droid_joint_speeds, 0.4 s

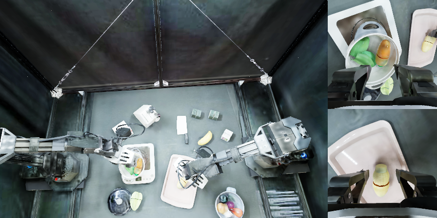R joints 10 15 19 0 56 145, -75 -93 35, 1 -3 -100, -70 -72 1, 52. L joints 5 -15 44 -15 41 -57, -16 153 120, -14 -38 -91, -31 -86 41, 40. Camera -175 1 1009, 42 -1 -91, -6 -100 -2

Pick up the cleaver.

[-0.01, -0.06, -0.16, -0.32, 0.40, -0.18, 0.19, 0.00, 0.00, 0.00, 0.00, 0.00, 0.00, 0.39]
